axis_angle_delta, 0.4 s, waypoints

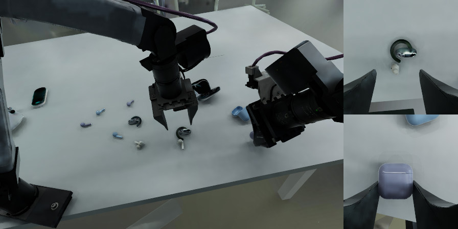R 236 -140 37, 44 33 -83, 58 -81 -2, 46. L 250 80 57, 19 -2 -98, 32 -94 8, 62. Camera -85 -7 427, 68 21 -70, 19 -98 -10

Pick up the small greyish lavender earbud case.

right position: 0.0 -0.7 -1.8; rotation: -0.78 0.51 -0.35 3.1; gripper: 2.2
left position: 0.7 -0.3 0.4; rotation: 0.24 -0.92 0.31 2.6; gripper: 6.2
